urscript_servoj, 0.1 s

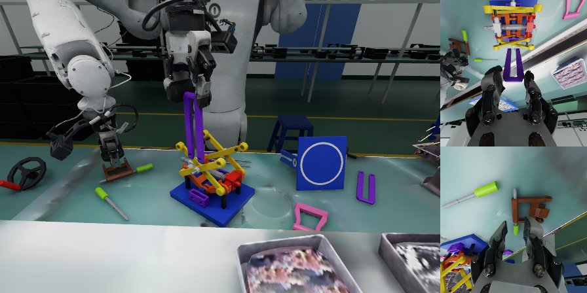R joints -138 53 109 -109 125 41 -11, 341 -283 62, -4 -3 -100, -83 -56 5, 34. L joints 134 102 -131 -60 114 -5 70, 458 -35 281, 0 0 -100, 60 80 0, 43. Camera 844 18 394, -87 0 -49, 0 100 0
servoj([-2.4008, 0.9244, 1.8971, -1.9009, 2.1826, 0.7130, -0.1963]) # right
rq_move(183) # right
servoj([2.3337, 1.7817, -2.2919, -1.0473, 1.9862, -0.0879, 1.2299]) # left
rq_move(164) # left

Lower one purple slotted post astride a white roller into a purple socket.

rq_move(184) # right
servoj([2.3449, 1.7907, -2.2899, -1.0330, 1.9893, -0.0981, 1.2338]) # left
rq_move(254) # left
